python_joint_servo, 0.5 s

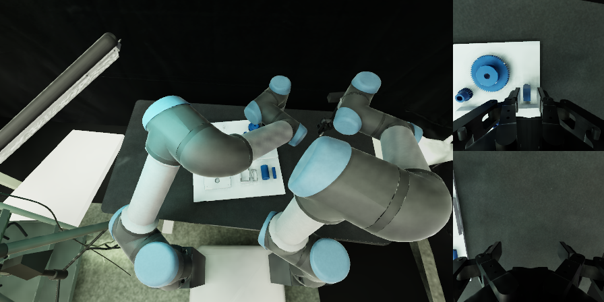R joints -212 -84 116 -122 -90 -36, 473 -387 149, 0 0 -100, 6 -100 0, 85. L joints -227 -51 86 -125 -90 -48, 569 -161 42, 0 0 -100, 3 -100 0, 27. Camera -37 35 1001, 46 1 -89, -2 -100 -2
right.servo_j([-3.701, -1.473, 2.030, -2.125, -1.567, -0.622])
right.gripper.move(0.085)
left.servo_j([-3.955, -0.892, 1.500, -2.179, -1.573, -0.843])
left.gripper.move(0.027)

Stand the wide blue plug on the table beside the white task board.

left.servo_j([-3.953, -0.900, 1.500, -2.170, -1.573, -0.841])
left.gripper.move(0.000)
